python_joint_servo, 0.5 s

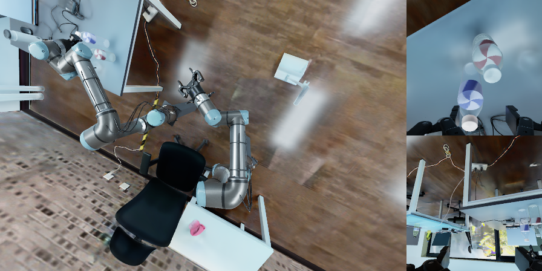R joints -234 -77 107 -183 -56 -16, 386 255 1073, 28 88 -38, -95 30 0, 88. L joints 147 -88 93 -120 -84 -13, 193 968 1054, 13 40 -91, -95 31 0, 65. Camera 493 -72 1954, -36 7 -93, 49 -83 -25
right.servo_j([-4.083, -1.345, 1.867, -3.193, -0.985, -0.275])
right.gripper.move(0.088)
left.servo_j([2.571, -1.528, 1.624, -2.090, -1.466, -0.235])
left.gripper.move(0.065)

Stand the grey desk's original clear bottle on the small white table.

right.gripper.move(0.087)
left.servo_j([2.575, -1.651, 1.784, -2.125, -1.453, -0.263])
left.gripper.move(0.066)
